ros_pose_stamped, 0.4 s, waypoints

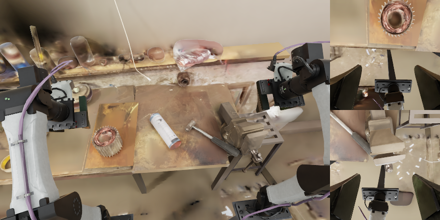R 279 -348 302, 48 2 -88, 1 -100 -2, 87. L 276 357 309, 50 1 -87, 2 -100 1, 87. Camera -94 65 807, 63 -4 -78, -10 -99 -3
right_pose: {position: {x: 0.2794, y: -0.3477, z: 0.3016}, orientation: {x: -0.969, y: -0.001, z: -0.246, w: 0.009}}
right_gripper: {position: 0.0870}
left_pose: {position: {x: 0.2760, y: 0.3573, z: 0.3091}, orientation: {x: 0.966, y: 0.012, z: 0.258, w: 0.000}}
left_gripper: {position: 0.0870}

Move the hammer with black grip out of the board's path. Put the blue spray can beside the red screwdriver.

right_pose: {position: {x: 0.2873, y: -0.3170, z: 0.2824}, orientation: {x: -0.967, y: -0.052, z: -0.250, w: 0.016}}
right_gripper: {position: 0.0459}
left_pose: {position: {x: 0.2875, y: 0.3231, z: 0.2909}, orientation: {x: 0.966, y: 0.038, z: 0.257, w: -0.006}}
